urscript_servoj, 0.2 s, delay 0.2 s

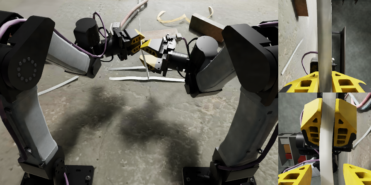R joints 10 109 35 83 -64 99, 342 -15 184, 27 96 7, 1 7 -100, 39. L joints -13 110 49 58 53 -92, 411 -5 183, 40 -91 -3, 8 0 100, 13. Camera -74 -11 564, 57 2 -82, 2 -100 -1
servoj([0.1830, 1.8974, 0.6130, 1.4467, -1.1115, 1.7253]) # right
rq_move(151) # right
servoj([-0.2298, 1.9164, 0.8543, 1.0151, 0.9207, -1.6059]) # left
rq_move(220) # left

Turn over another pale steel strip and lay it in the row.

servoj([0.0677, 1.8524, 0.5324, 1.4299, -1.1537, 1.7075]) # right
rq_move(148) # right
servoj([-0.2377, 1.8777, 0.8468, 0.9285, 0.9769, -1.5197]) # left
rq_move(255) # left
